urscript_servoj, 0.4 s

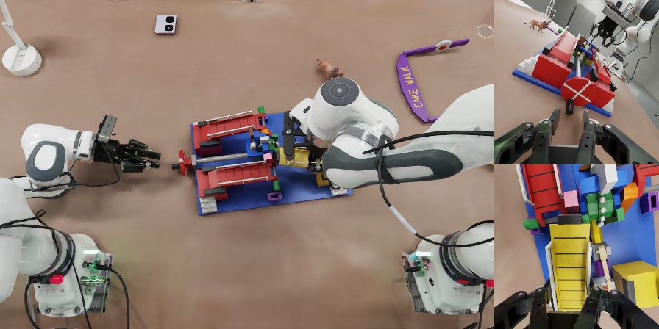R joints 11 -2 42 -146 0 144 -34, 267 -160 123, 0 -1 -100, 100 -2 0, 52. L joints 96 81 -51 -161 39 155 62, 282 302 61, -8 -93 -35, -85 -12 52, 38. Camera -94 15 1027, 35 1 -94, 1 -100 -1
servoj([0.1952, -0.0341, 0.7387, -2.5399, -0.0078, 2.5164, -0.5896]) # right
rq_move(98) # right
servoj([1.6810, 1.4105, -0.8858, -2.8078, 0.6849, 2.7029, 1.0808]) # left
rq_move(142) # left

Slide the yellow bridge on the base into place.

servoj([0.2086, -0.0645, 0.7395, -2.5600, 0.0432, 2.5203, -0.7184]) # right
rq_move(219) # right
